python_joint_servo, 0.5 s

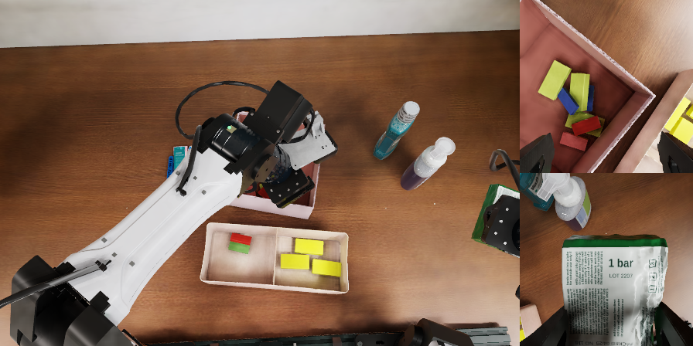R joints -22 54 71 -78 1 2, 184 -332 275, 42 -19 -89, -42 -91 0, 49. L joints -40 101 87 -53 9 22, 304 -39 182, 18 -37 -91, -90 -44 0, 67. Camera 65 22 794, 37 -1 -93, -4 -100 -1
right.servo_j([-0.392, 0.935, 1.231, -1.354, 0.025, 0.042])
right.gripper.move(0.049)
left.servo_j([-0.696, 1.766, 1.521, -0.931, 0.161, 0.386])
left.gripper.move(0.067)

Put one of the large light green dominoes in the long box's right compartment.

right.gripper.move(0.036)
left.servo_j([-0.603, 1.872, 1.764, -1.061, 0.229, 0.493])
left.gripper.move(0.070)
